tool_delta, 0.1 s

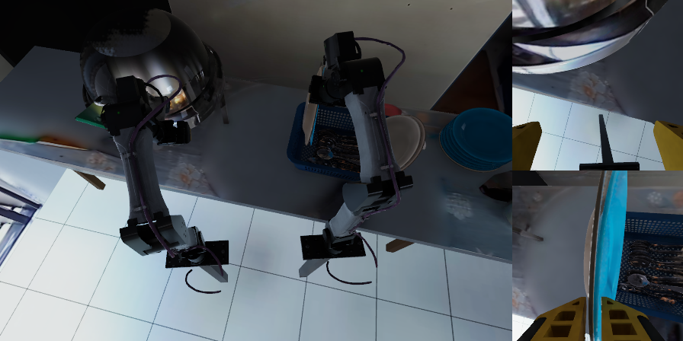R 171 577 548, -11 83 54, 98 19 -9, 8. L -269 624 449, 0 89 45, 100 -2 4, 93. Camera 934, -1 88 47, 100 2 0

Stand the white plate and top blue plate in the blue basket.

R496508519500497502492 L500500500500500500501
